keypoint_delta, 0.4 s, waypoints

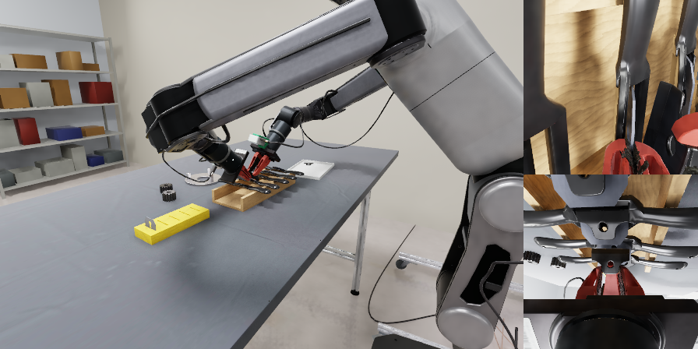R -25 271 896, -56 68 -47, 71 11 -70, 21. L -43 285 872, 48 65 59, 42 -76 50, 1. Camera 353, 0 30 95, 100 0 0

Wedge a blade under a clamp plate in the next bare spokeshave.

R503512500511496481489492503 L500500500498504498502497502
